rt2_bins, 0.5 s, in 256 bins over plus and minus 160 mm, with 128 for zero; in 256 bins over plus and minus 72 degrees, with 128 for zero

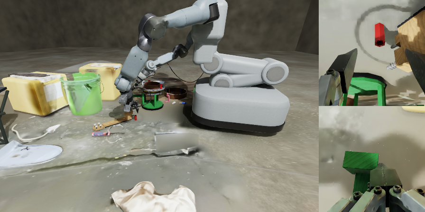R 605 -64 128, 60 15 -79, 23 -97 0, 0. L 459 262 83, 1 -49 -87, 100 2 0, 59. Camera 43 1275 603, 20 -89 -40, -98 -22 0

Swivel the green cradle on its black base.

0 116 184 128 127 128 140 255 128 127 128 128 128 128 104
